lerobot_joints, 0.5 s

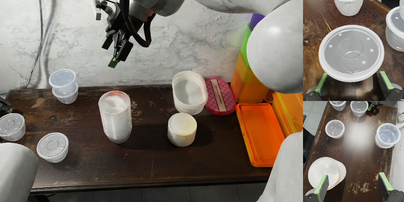R joints 66 7 -37 -113 45 119 -96, 465 116 312, -15 55 -82, 96 27 0, 91. L joints -99 -73 122 -85 27 82 137, 426 528 25, -41 -69 -60, -86 52 -1, 91. Camera -189 15 829, 67 -4 -74, -6 -100 1
{"right_j1.pos": 65.9, "right_j2.pos": 6.6, "right_j3.pos": -36.6, "right_j4.pos": -112.8, "right_j5.pos": 44.6, "right_j6.pos": 119.4, "right_j7.pos": -95.8, "right_grip.pos": 100, "left_j1.pos": -99.4, "left_j2.pos": -73.1, "left_j3.pos": 121.7, "left_j4.pos": -85.1, "left_j5.pos": 27.2, "left_j6.pos": 82.2, "left_j7.pos": 137.3, "left_grip.pos": 100}

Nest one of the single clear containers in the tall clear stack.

{"right_j1.pos": 65.9, "right_j2.pos": 6.6, "right_j3.pos": -36.6, "right_j4.pos": -112.8, "right_j5.pos": 44.6, "right_j6.pos": 119.4, "right_j7.pos": -95.8, "right_grip.pos": 100, "left_j1.pos": -95.8, "left_j2.pos": -71.2, "left_j3.pos": 120.2, "left_j4.pos": -92.9, "left_j5.pos": 27.6, "left_j6.pos": 86.6, "left_j7.pos": 134.1, "left_grip.pos": 100}
